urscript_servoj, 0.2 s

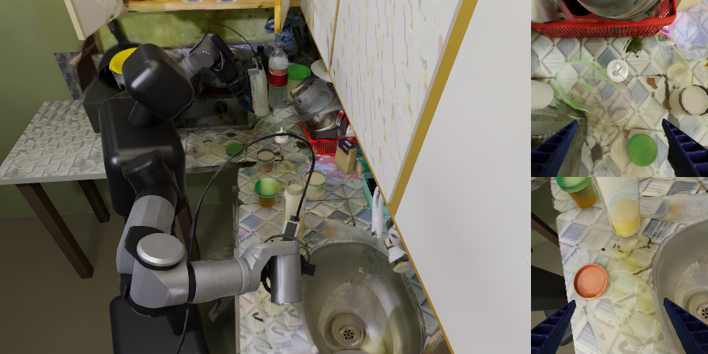R joints 67 -93 -54 -109 37 -58 19, 274 -359 120, 29 61 -74, 80 -58 -16, 103. L joints -34 63 11 -117 69 100 73, 439 310 198, 55 -17 -82, -28 -96 1, 103. Camera 14 -867 986, 27 67 -69, 92 -38 -1
servoj([1.1694, -1.6246, -0.9501, -1.9049, 0.6527, -1.0050, 0.3252]) # right
rq_move(0) # right
servoj([-0.5912, 1.0971, 0.1987, -2.0350, 1.2000, 1.7504, 1.2791]) # left
rq_move(0) # left

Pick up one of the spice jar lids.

servoj([1.0530, -1.8476, -0.8904, -2.0698, 0.8552, -0.9596, 0.4761]) # right
